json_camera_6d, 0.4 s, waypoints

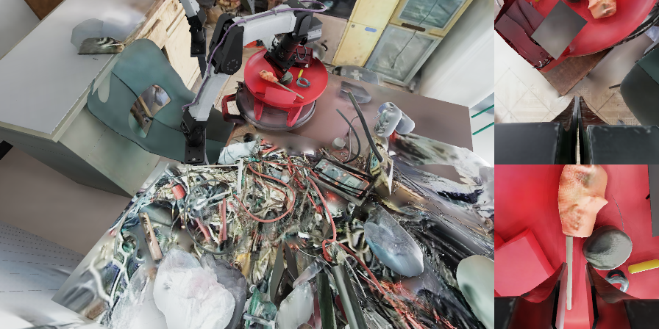R 131 -355 922, -25 19 95, 58 -76 30, 20. L 23 -615 943, 43 88 22, -89 45 -5, 0. Camera 810, 0 -45 -89
{"right": {"position": [0.131, -0.355, 0.922], "rotation": [-0.777, -0.624, -0.084, 0.577, -0.759, 0.301], "gripper": 0.020}, "left": {"position": [0.023, -0.615, 0.943], "rotation": [0.144, 0.171, -0.975, -0.891, 0.451, -0.052], "gripper": 0.000}}

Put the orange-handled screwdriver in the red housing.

{"right": {"position": [0.078, -0.369, 0.819], "rotation": [-0.786, -0.618, -0.003, 0.611, -0.779, 0.137], "gripper": 0.020}, "left": {"position": [0.023, -0.615, 0.943], "rotation": [0.143, 0.172, -0.975, -0.890, 0.452, -0.051], "gripper": 0.000}}
